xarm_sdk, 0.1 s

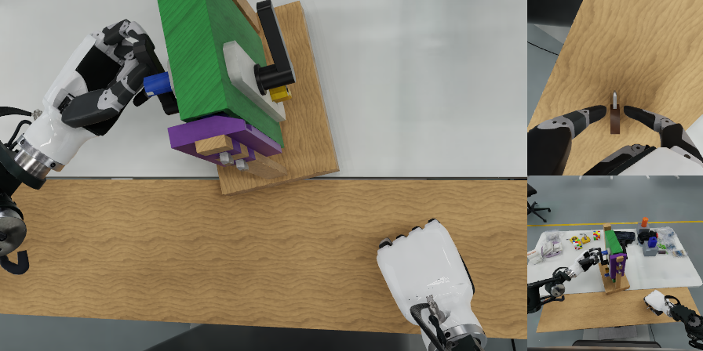R 267 -171 37, -1 2 -100, 80 60 1, 18, tips -4 117 203, -4 155 208, -13 120 143, -34 125 144, -52 130 146. L 454 94 276, 21 -86 46, 95 7 -31, 18, tips 10 116 205, 12 155 209, 20 119 144, 41 125 145, 59 131 146. Camera 317 -162 859, 6 22 -97, 12 -97 -21
right.set_servo_cartesian([267.0, -171.2, 37.5, 179.5, -1.3, 126.9])
right.set_gripper_position(142)
right.move_thumb(-3.6, 117.0, 202.9)
right.move_index(-3.8, 155.3, 208.2)
right.move_middle(-12.8, 120.2, 143.4)
right.move_ring(-33.8, 124.5, 144.4)
right.move_little(-51.9, 130.4, 146.2)
left.set_servo_cartesian([454.1, 93.6, 275.7, -33.5, 56.3, -114.8])
left.set_gripper_position(145)
left.move_thumb(10.0, 116.0, 204.9)
left.move_index(12.2, 155.0, 209.0)
left.move_middle(20.2, 119.3, 144.0)
left.move_ring(40.6, 125.4, 144.9)
left.move_little(58.5, 130.7, 145.6)

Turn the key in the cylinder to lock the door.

right.set_servo_cartesian([267.0, -171.9, 36.4, 179.5, -1.4, 126.8])
right.set_gripper_position(202)
right.move_thumb(-3.6, 117.7, 202.7)
right.move_index(-3.8, 154.7, 207.9)
left.set_servo_cartesian([452.2, 92.5, 277.5, -33.2, 56.2, -115.1])
left.set_gripper_position(0)
left.move_thumb(10.8, 116.6, 204.6)
left.move_index(12.1, 154.7, 208.9)
left.move_middle(20.2, 119.3, 143.8)
